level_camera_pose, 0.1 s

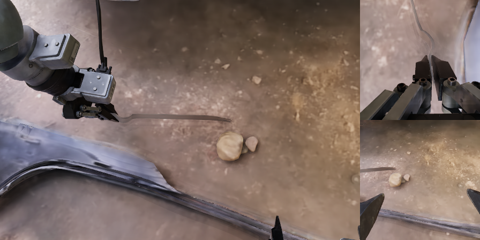R 169 536 103, 10 60 79, 99 0 -12, 100. L -119 726 329, 47 88 -4, -20 6 -98, 5. Camera 765, 0 91 41, 100 0 0
R542634276510560579599500488100 L470681332547588496480506402005

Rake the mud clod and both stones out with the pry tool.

L460684338552585503483514402000
